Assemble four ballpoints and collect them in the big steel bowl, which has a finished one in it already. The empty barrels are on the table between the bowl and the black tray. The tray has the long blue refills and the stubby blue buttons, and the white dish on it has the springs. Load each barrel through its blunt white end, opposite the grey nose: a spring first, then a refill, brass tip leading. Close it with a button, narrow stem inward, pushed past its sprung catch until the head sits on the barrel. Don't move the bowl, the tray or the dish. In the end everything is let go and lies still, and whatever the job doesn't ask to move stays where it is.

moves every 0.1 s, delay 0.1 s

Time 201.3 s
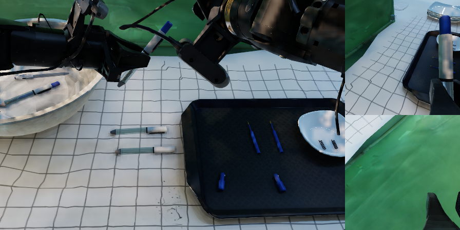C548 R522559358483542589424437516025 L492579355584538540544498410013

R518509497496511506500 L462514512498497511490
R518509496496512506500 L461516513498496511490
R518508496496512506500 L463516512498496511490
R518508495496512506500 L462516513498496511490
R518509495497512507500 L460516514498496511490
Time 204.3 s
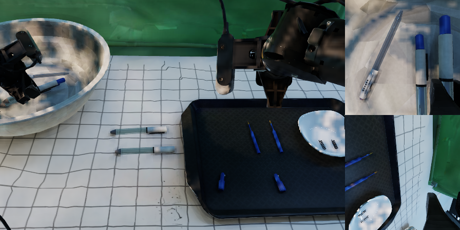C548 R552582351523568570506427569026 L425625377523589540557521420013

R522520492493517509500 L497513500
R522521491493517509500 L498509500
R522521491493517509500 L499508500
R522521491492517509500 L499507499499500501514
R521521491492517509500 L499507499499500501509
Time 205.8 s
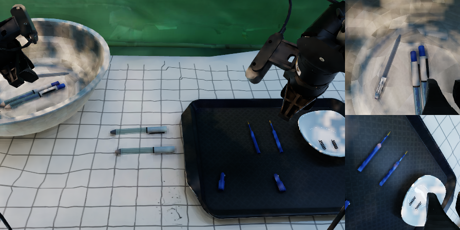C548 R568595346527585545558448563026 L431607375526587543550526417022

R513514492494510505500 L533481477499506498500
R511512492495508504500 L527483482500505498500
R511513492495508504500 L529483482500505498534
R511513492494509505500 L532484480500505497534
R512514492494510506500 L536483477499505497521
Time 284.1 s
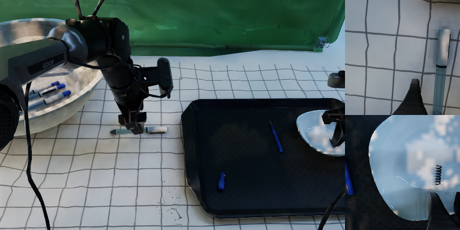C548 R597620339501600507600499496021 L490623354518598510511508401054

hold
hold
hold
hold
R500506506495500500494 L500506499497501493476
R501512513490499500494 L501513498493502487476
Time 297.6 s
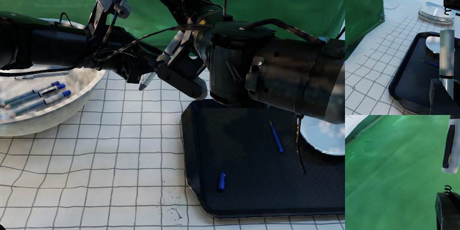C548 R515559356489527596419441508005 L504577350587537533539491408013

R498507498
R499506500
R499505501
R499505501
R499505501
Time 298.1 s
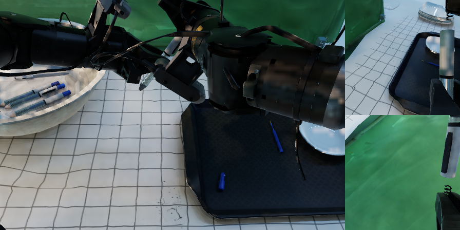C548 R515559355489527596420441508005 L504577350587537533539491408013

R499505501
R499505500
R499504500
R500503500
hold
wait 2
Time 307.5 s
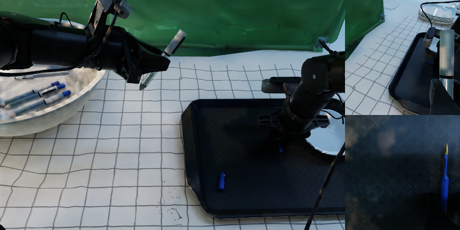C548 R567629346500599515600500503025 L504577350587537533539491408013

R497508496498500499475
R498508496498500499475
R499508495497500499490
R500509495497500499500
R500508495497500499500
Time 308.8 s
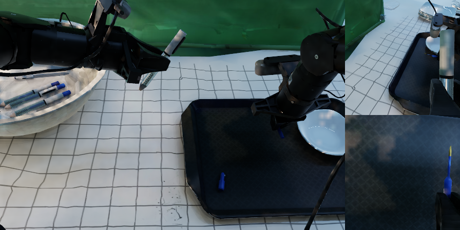C548 R562614346501597523596492528006 L504577350587537533539491408013

R499484504504431481496
R499484504504430481496
R499484504504430481496
R499484504504430481496
R499484505504430481496
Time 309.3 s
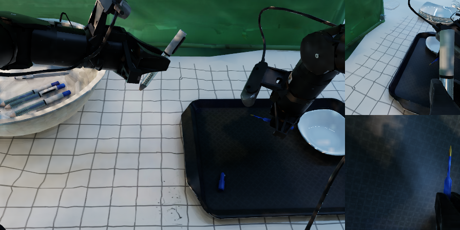C548 R562614346502597524526477594006 L504577350587537533539491408013

R499484505504430481496
R499484505504430481496
R489465508511450485496
R479446512518469490496
R471431515524483496496
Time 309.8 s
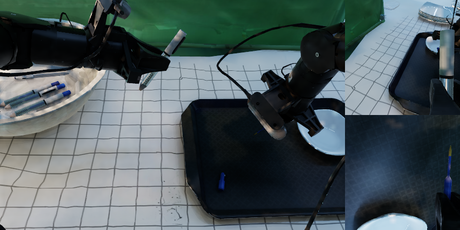C548 R560610348502596529444477580006 L504577350587537533539491408013

R466424516527486498496
R467423516527488499496
R467423515527489500496
R468423514527489500496
R467422513527489500496
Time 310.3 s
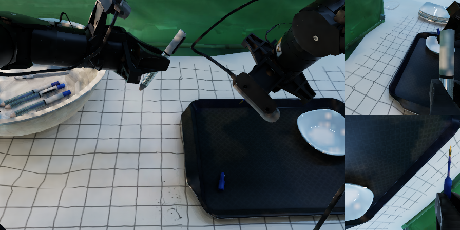C548 R547587353498582557430458557006 L504577350587537533539491408013

R468421513527489500496
R468420512527489500496
R468419511527489501496
R469419510527489501496
R467419508526489501496
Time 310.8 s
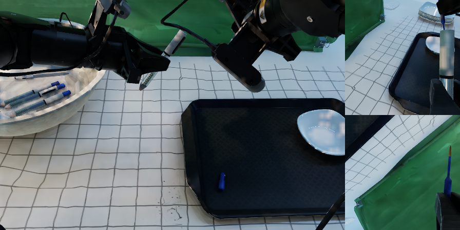C548 R533563359489561579421447530006 L504577350587537533539491408013

R466421507526489501496
R474449503518492501496
R484474498511495501496
R491490496506498501496
R494495495504499502496
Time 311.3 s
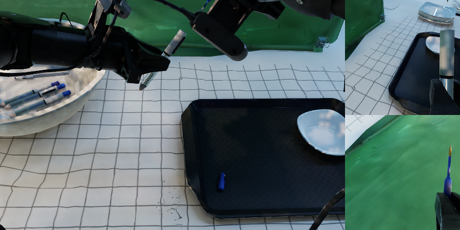C548 R523550361481545587418444511006 L504577350587537533539491408013

R495494495503499503496
R496492495503499503496
R496491496504500503496
R495491496504500503496
R496491496504499503496
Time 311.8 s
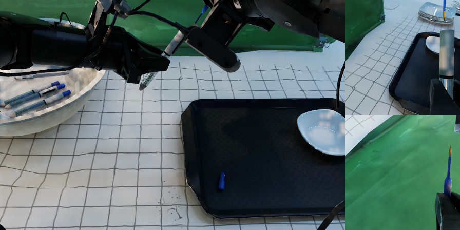C548 R522554360482544588418444511006 L504577350587537533539491408013

R497488496503499503496
R498486497503499503496
R499483497503499503496
R499484497503499503496
R499483497503499502496
R499483497503499503496
R500484497503499502496
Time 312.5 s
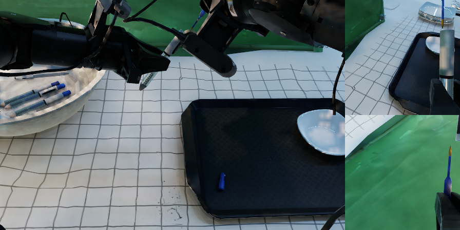C548 R521555360481544588418444511006 L504577350587537533539491408013

R500486497503500502496
R500489498
R500494499
R501497500
hold
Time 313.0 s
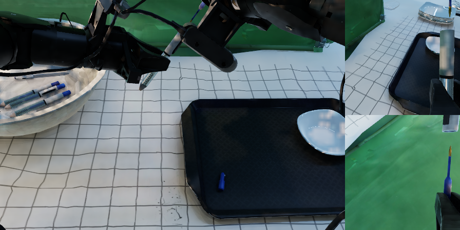C548 R521552359480542589419442509006 L504577350587537533539491408013

hold
hold
hold
R499503500
R498506499
R497509499
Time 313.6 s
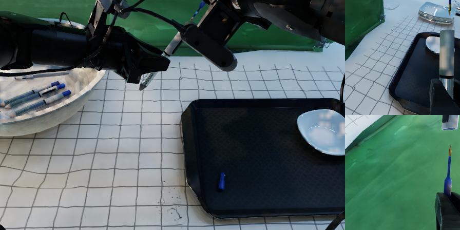C548 R521551359480541589420441509006 L504577350587537533539491408013

R497509499
R498508499
R499507500
R499507500
R499507500
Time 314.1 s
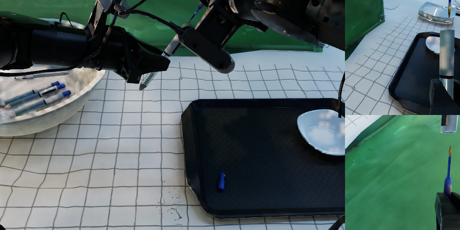C548 R520552359480541589420441509006 L504577350587537533539491408013

R499506500
R499505500
R500504500
R499503500
R499502500
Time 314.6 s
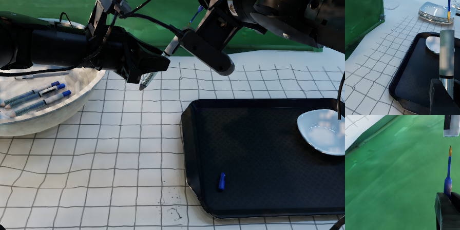C548 R520553359480541589419442509006 L504577350587537533539491408013

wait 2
R499502500
R499504501
R498505500
R497506500
R497505499
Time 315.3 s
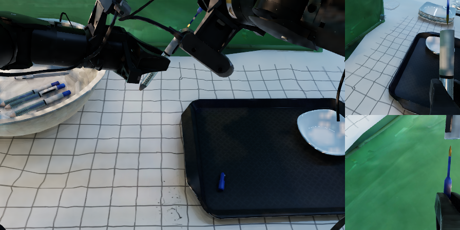C548 R520554359480541589419442509006 L504577350587537533539491408013

R497504499
R497504499
R496504499
R495507498
R494509497
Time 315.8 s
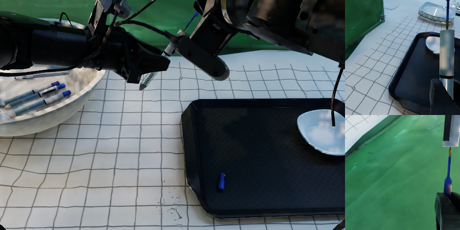C548 R518555358480541589419441509006 L504577350587537533539491408013

R493512496
R492513496
R494510497
R495509498
R495508498
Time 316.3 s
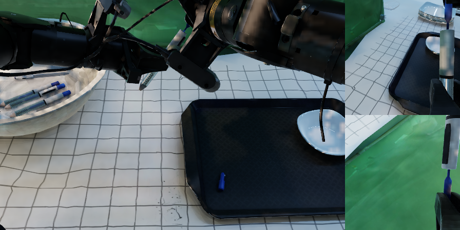C548 R516559356480541589419442509006 L504577350587537533539491408013

R495508498
R495508498
R495508498
R495508498
R496507498
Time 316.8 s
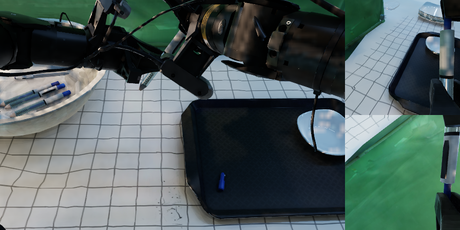C548 R513562355480541589419441509006 L504577350587537533539491408013

R498505499
R500502500
hold
hold
R501501500500500500517
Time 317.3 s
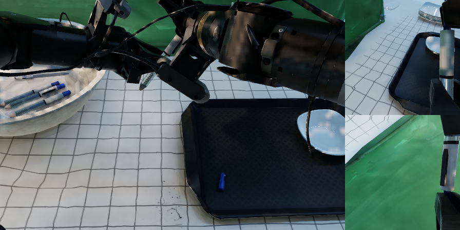C548 R513562355480541589419441509006 L504577350587537533539491408013

R501501500500500500518
R501501500500500500512
hold
hold
hold
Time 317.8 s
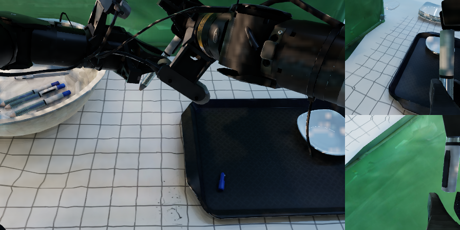C548 R513563355480541589419442509022 L504577350587537533539491408013

hold
R515497499497502501500
R530496498493505502500
R528495498494504501500
R527507492491507502500
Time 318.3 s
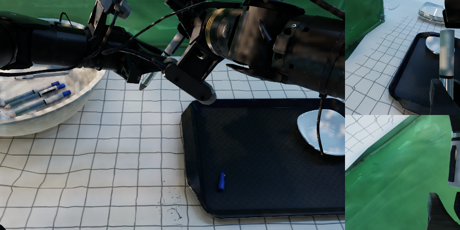C548 R518562355481545587420441513022 L504577350587537533539491408013

R525522485487510503500
R521525485488510502500
R520528483486512503500
R520529480485513504500
R516523482487510504500
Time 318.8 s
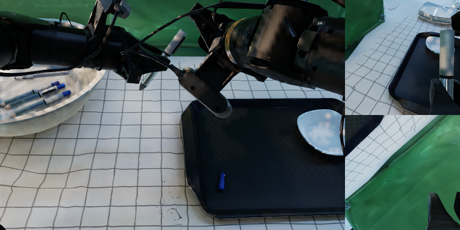C548 R525572349490558581425442532022 L504577350587537533539491408013

R514526480486511504500
R512529477485512504500
R509523482488510503500
R507526479486510503500
R505531477484511504500
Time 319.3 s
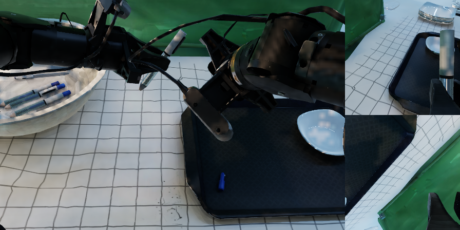C548 R530581343497570571433446551022 L504577350587537533539491408013

R504526481487509503500
R503531479486510503500
R503534476484511503500
R502528480487509502500
R502518487491525514500
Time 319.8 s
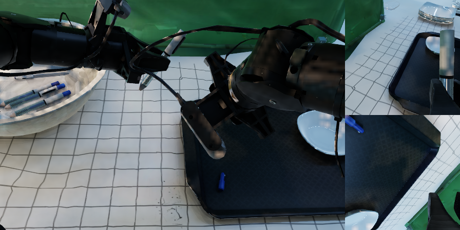C548 R531592335502582558444453568022 L504577350587537533539491408013

R501508493496541526500
R501504495498555535500
R501504496499560538500
R501503496499561539500
R500503496500561539500
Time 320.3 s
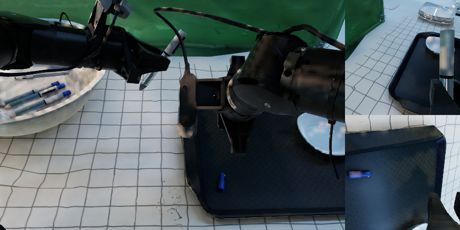C548 R532593334504583555522445581022 L504577350587537533539491408013

R500504496500560539535
R501504496500560539535
R502503497500560539520
R501502498500560539500
R501515489494546526500
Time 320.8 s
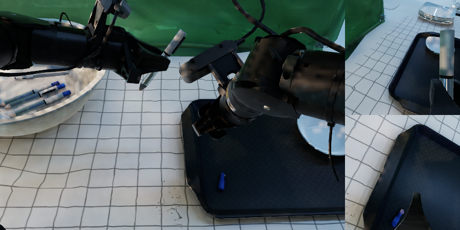C548 R531594332504584554595480524056 L504577350587537533539491408013

R501527481487531515500
R501525482488514505500
R503530479486511503500
R504534476484511502500
R504527481486509502500
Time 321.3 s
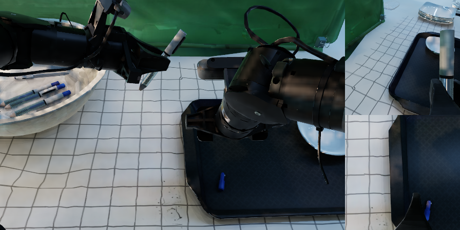C548 R530603326504591541600497497056 L504577350587537533539491408013

R504528480486510501500
R505528480486510502500
R505527481486510501500
R505525484488508501500
R504522488491506500500
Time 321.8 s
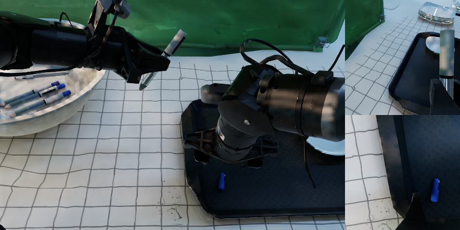C548 R530613319505597525599499486056 L504577350587537533539491408013

R504519490493505500500
R504517492494504500500
R502514494495503501500
R501512495496503501500
R501512495496503501500
